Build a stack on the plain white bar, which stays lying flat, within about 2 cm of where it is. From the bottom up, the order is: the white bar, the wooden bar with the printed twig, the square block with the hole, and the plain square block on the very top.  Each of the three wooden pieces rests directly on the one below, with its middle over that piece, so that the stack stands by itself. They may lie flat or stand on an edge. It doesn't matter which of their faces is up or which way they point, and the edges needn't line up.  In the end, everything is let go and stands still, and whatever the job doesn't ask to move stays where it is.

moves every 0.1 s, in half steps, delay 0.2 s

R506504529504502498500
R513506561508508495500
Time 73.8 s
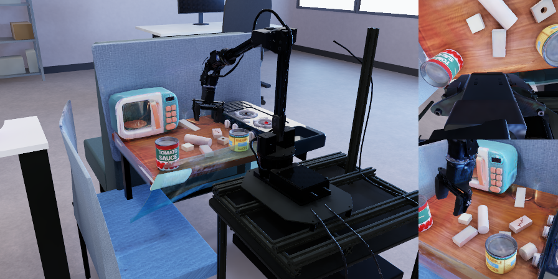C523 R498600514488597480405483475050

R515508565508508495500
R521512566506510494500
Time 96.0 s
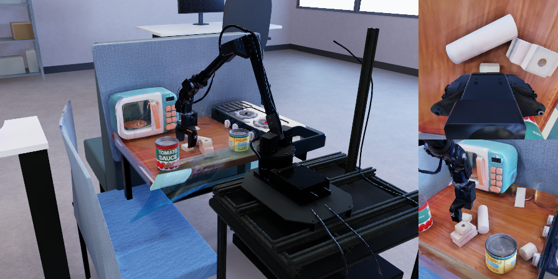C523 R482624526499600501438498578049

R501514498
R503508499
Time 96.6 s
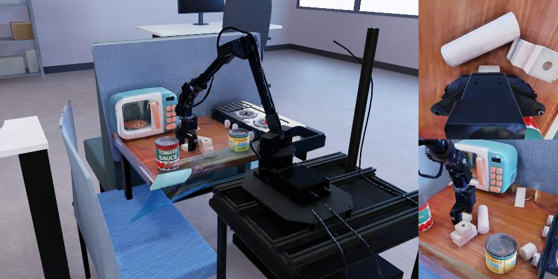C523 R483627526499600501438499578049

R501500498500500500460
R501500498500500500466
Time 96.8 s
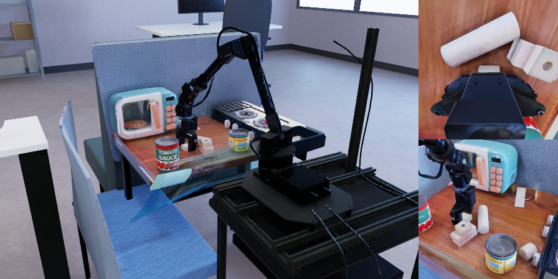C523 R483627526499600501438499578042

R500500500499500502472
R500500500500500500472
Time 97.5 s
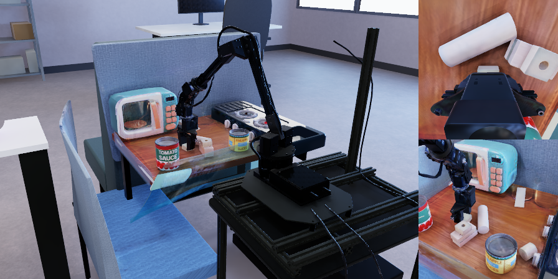C523 R484622524502600498438503578029

R531456491503524502490
R551476484503524502490
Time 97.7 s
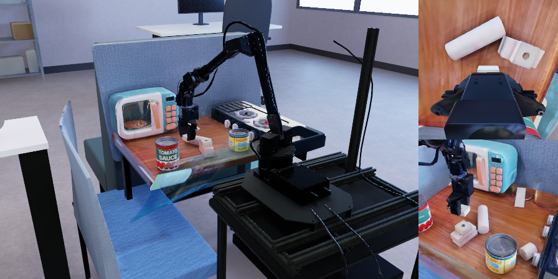C523 R484615524501600499443502582029

R557484483502524501490
R537488492502518501490
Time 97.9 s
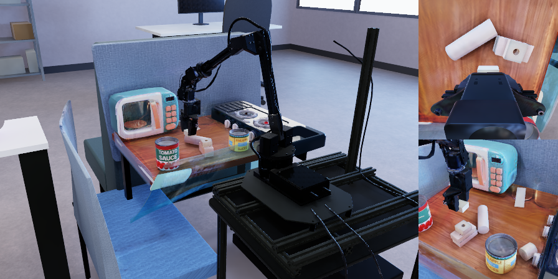C523 R487613522500600499448501585029

R528496496502518501490
R526504495502522501490
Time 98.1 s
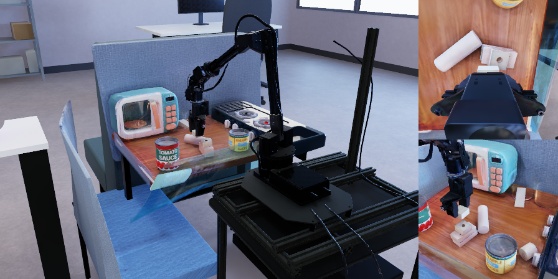C523 R492612520501600499454501589029

R526504495502522501490
R520500498503518502490
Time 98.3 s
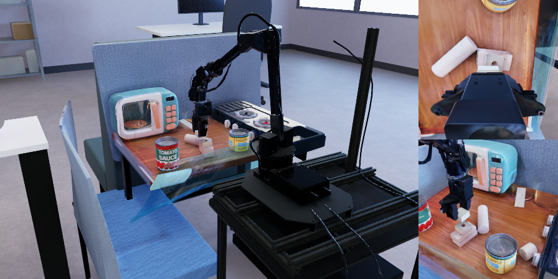C523 R495613519501600499462502592029

R511498502503510502490
R505500503
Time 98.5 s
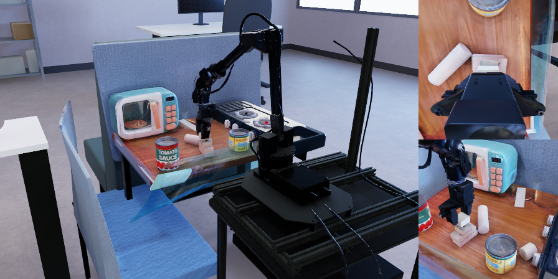C523 R497614519501600499467501594029

R502506504
R502510504
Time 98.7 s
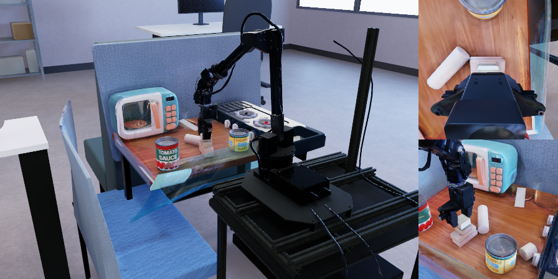C523 R498614518500600500469500595029

R502510504
R501510503
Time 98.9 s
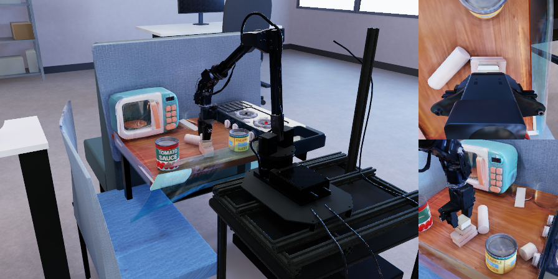C523 R497615519499600500469499595029

R503506502
R503502502
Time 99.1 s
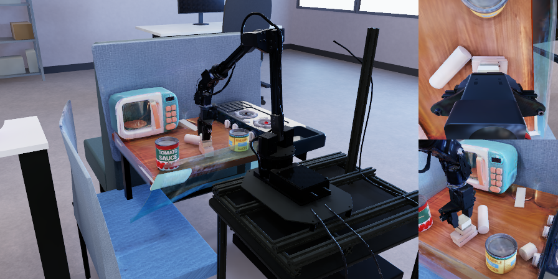C523 R497615519498600502469498595029

hold
R504502500
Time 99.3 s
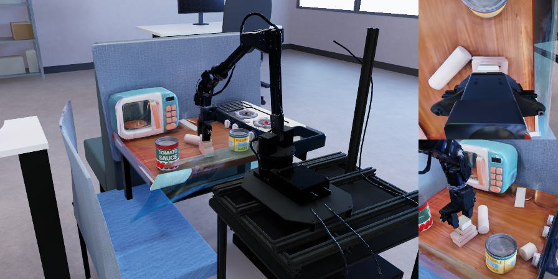C523 R497616519498600502469498595029

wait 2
R502500501498502499522
R502500501498500499522
R502500501500500500517
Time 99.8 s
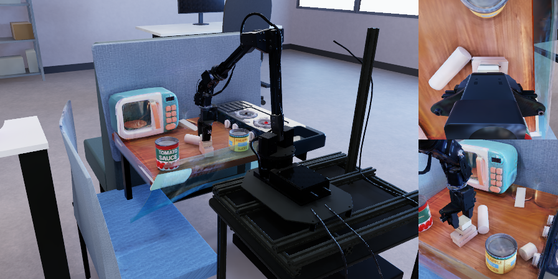C523 R497616519498600501469498595030

hold
hold
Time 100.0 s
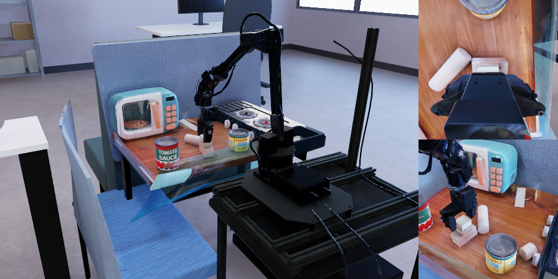C523 R498616519499600501470498595048

hold
hold
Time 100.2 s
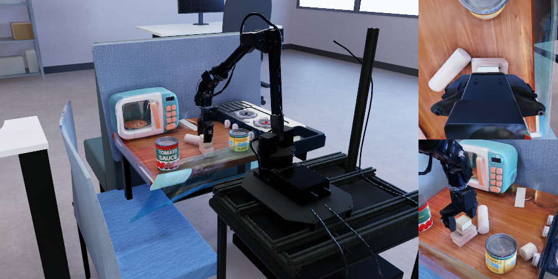C523 R498616519499600501470499595049

R500466500
R498436499
R496414502
R494400506
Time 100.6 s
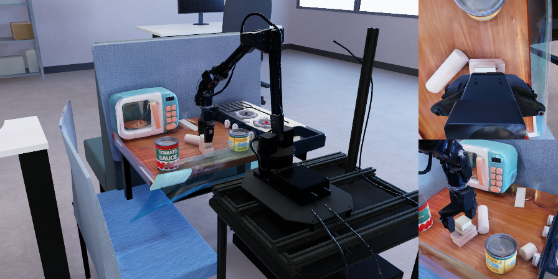C523 R499614518501600499470502595049

R497436505
R497476505
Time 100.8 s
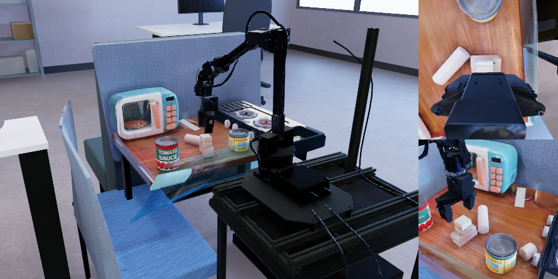C523 R498606518501600498470502595049

R501494503
R499494502
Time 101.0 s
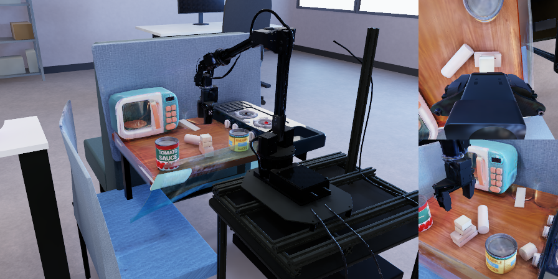C523 R498601518500600500470500595049

R499494502
R499496502
R499496502
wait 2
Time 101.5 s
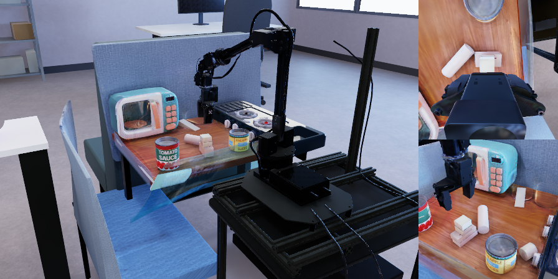C523 R498600519499600500470500595049

hold
hold
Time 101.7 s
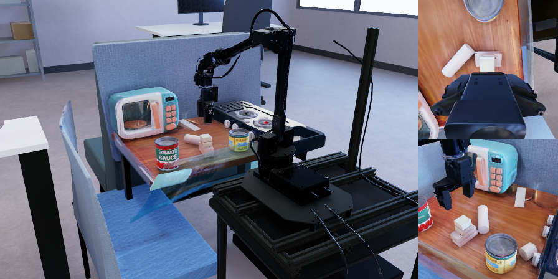C523 R498600519499600500470500595049

hold
hold
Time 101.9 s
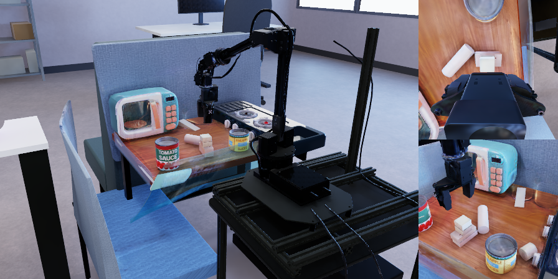C523 R498600519499600500470500595049

hold
hold
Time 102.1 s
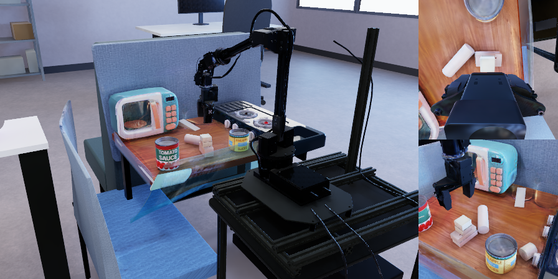C523 R498600519499600500470500595049

hold
hold
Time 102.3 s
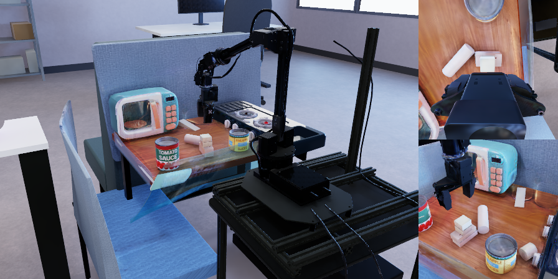C523 R498600519499600500470500595049

hold
hold
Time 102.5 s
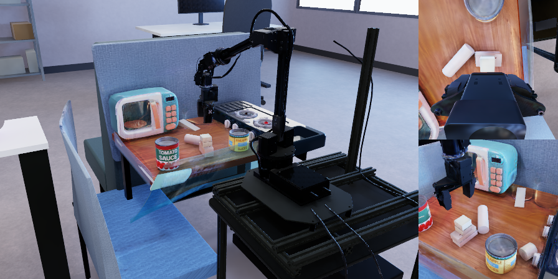C523 R498600519499600500470500595049

hold
hold
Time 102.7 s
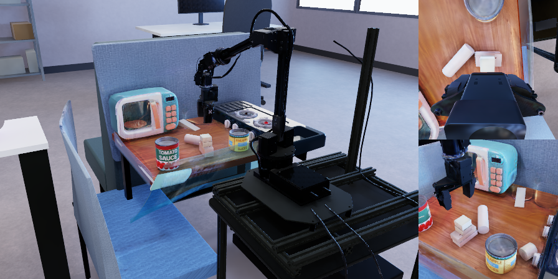C523 R498600519499600500470500595049

done
